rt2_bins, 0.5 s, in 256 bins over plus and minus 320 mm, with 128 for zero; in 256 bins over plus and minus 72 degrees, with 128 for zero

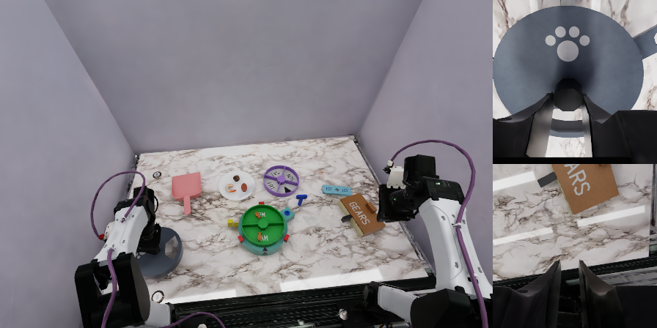R 220 -372 204, 41 -7 -91, -18 -98 0, 20. L 242 377 91, -4 37 -93, 100 6 -2, 30. Camera -100 73 882, 65 -4 -76, -9 -100 -2

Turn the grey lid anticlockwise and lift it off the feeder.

0 128 128 128 128 128 128 205 128 127 120 128 128 128 214
